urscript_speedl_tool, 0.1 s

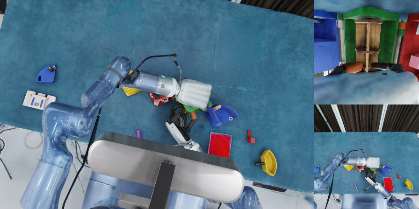R 114 1008 179, 50 1 87, -87 5 50, 16, tips 4 103 105, -8 119 132, -13 79 74, -29 85 66, -47 88 59. L 121 954 191, 0 100 -5, 96 -1 -28, 40, tips -1 98 118, 14 135 136, 23 76 92, 36 81 76, 55 87 71. Camera 1103, 0 98 18, 100 0 0

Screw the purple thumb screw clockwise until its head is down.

speedl(in_tool([0.000, 0.000, 0.000, 0.00, 0.00, 0.00]), a=5) # right
rq_move(195) # right
set_thumb([0.000, 0.000, 0.000]) # right
set_index([0.000, 0.000, 0.000]) # right
set_middle([0.000, 0.000, 0.000]) # right
set_ring([0.000, 0.000, 0.000]) # right
set_little([0.000, 0.000, 0.000]) # right
speedl(in_tool([0.003, 0.004, -0.008, 0.04, 0.28, -0.89]), a=5) # left
rq_move(140) # left
set_thumb([0.000, 0.000, 0.000]) # left
set_index([0.000, 0.000, 0.000]) # left
set_middle([0.000, 0.000, 0.000]) # left
set_ring([0.000, 0.000, 0.000]) # left
set_little([0.000, 0.000, 0.000]) # left
